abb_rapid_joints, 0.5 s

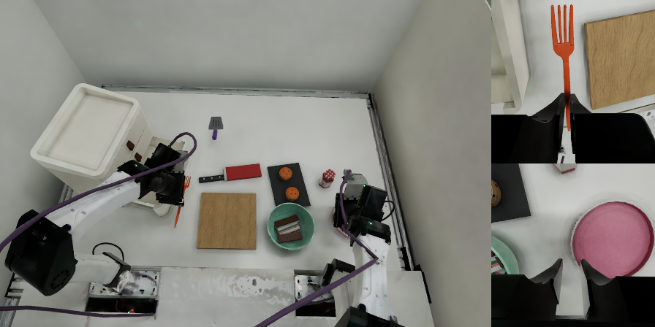R joints -18 50 26 -32 -12 -15, 203 -347 84, 57 0 -82, 1 -100 0, 22. L joints -28 82 53 -41 4 -23, 232 155 95, 26 -22 -94, -12 -97 20, 6. Camera -89 -42 963, 47 0 -88, 3 -100 2
T_ROB_R: MoveAbsJ [-18.3,49.6,26.0,-32.4,-11.9,-15.1], vmax, fine, tool0;
T_ROB_R: g_MoveTo 21.5;
T_ROB_L: MoveAbsJ [-27.7,81.8,52.8,-41.3,4.0,-22.7], vmax, fine, tool0;
T_ROB_L: g_MoveTo 6.4;

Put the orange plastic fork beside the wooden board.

T_ROB_R: g_MoveTo 22.5;
T_ROB_L: MoveAbsJ [-31.4,80.2,45.4,-34.5,1.6,-28.6], vmax, fine, tool0;
T_ROB_L: g_MoveTo 0.0;
